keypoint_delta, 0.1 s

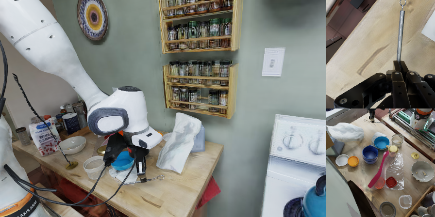R -113 477 518, 0 100 0, -13 0 99, 5. Camera 546, -3 37 93, 100 8 0

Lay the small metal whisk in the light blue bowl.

R496494498500500504501500495
